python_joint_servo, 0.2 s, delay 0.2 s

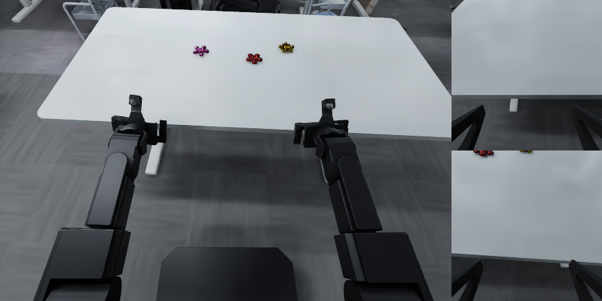R joints -6 9 1 -87 -1 -1 36, 610 -263 70, 84 -7 -53, -1 -99 13, 99. L joints 7 -9 -1 87 0 1 -36, 614 268 70, 84 9 -53, 1 -99 -15, 99. Torso joints 55. Base. Camera 220 22 576, 50 -1 -86, 0 -100 1
right.servo_j([-0.106, 0.151, 0.023, -1.525, -0.025, -0.015, 0.629])
right.gripper.move(0.099)
left.servo_j([0.118, -0.156, -0.022, 1.510, 0.003, 0.013, -0.627])
left.gripper.move(0.099)
torso.move(0.055)
base.move(0.000, 0.000, 0.000)

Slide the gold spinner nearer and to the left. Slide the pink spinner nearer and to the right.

base.move(0.020, -0.003, 0.000)
